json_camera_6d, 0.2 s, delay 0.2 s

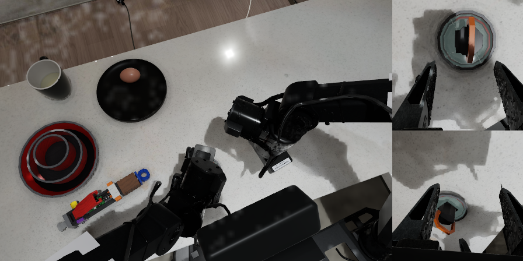R 146 55 627, -1 31 95, 49 83 -26, 60. L 8 113 630, 13 -18 97, 97 25 -9, 57. Camera 718, 0 -32 -95
{"right": {"position": [0.146, 0.055, 0.627], "rotation": [0.870, -0.466, 0.161, 0.493, 0.830, -0.260], "gripper": 0.060}, "left": {"position": [0.008, 0.113, 0.630], "rotation": [0.223, -0.953, -0.206, 0.965, 0.245, -0.089], "gripper": 0.057}}

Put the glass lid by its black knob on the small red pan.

{"right": {"position": [0.145, 0.055, 0.627], "rotation": [0.870, -0.467, 0.161, 0.493, 0.830, -0.260], "gripper": 0.060}, "left": {"position": [0.012, 0.114, 0.644], "rotation": [0.238, -0.949, -0.205, 0.961, 0.260, -0.089], "gripper": 0.056}}
